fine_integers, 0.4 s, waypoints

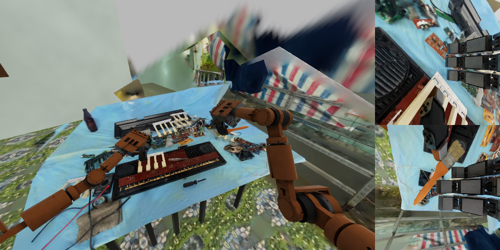R 702 -228 202, -19 -49 -85, -87 48 -8, 13, tips -137 -56 128, -142 -98 115, -84 -96 111, -64 -122 100. L 696 287 22, -1 11 -99, 89 45 4, 40, tips -134 62 126, -137 109 126, -110 133 125, -87 158 114. Base. Camera 80 0 609, 86 0 -50, 0 -100 -1
70152,-22802,20235,13307,-23205,4707,1262,-13704,-5558,12766,-14155,-9758,11465,-8411,-9632,11125,-6375,-12168,9968,69618,28748,2157,-16083,-26167,-1348,4048,-13392,6239,12612,-13705,10932,12642,-11031,13338,12541,-8660,15842,11418,0,0,0

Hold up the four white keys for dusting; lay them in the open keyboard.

70164,-22778,20224,13292,-23220,4720,1056,-13714,-5604,12715,-14186,-9794,11515,-8366,-9588,11099,-6340,-12131,9946,69319,28680,2018,-16214,-26132,-1731,3250,-13462,6242,12588,-13057,10310,12492,-10362,12654,12397,-8122,15250,11289,9,7,3
